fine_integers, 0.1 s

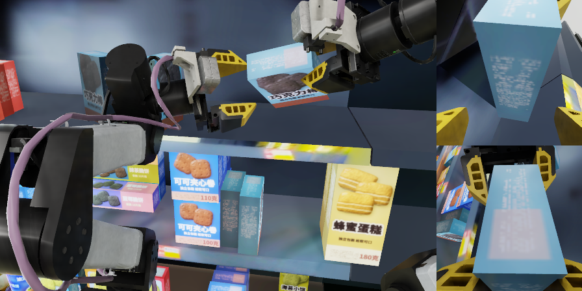R 137 -39 396, 50 73 -46, 57 12 81, 34. L 174 57 354, 25 -96 15, -59 -28 -76, 68. Camera -401 4 487, 91 15 -38, 16 -99 0
13692,-3863,39628,12744,22738,15726,3369,17424,5675,35359,8552,-16480,21067,6753

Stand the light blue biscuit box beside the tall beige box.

13512,-3996,39249,12632,22990,15510,2290,18827,7595,34978,11610,-15286,20468,6762
